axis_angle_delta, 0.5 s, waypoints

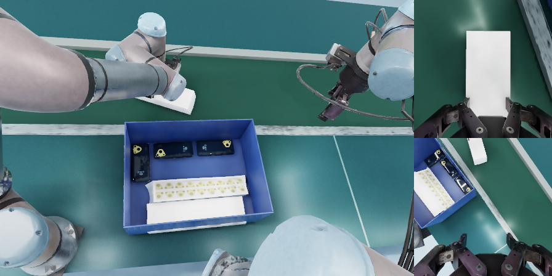R 519 -304 308, 1 0 -100, 97 -26 0, 87. L 595 220 12, 0 0 -100, -100 -2 0, 73. Camera 22 -3 862, 47 -2 -88, 26 -95 16

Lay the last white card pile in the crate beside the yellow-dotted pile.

right position: 0.0 0.0 0.0; rotation: -0.02 0.59 -0.81 0.2; gripper: 8.7
left position: -0.2 0.1 2.3; rotation: 0.49 0.82 -0.29 0.2; gripper: 2.6
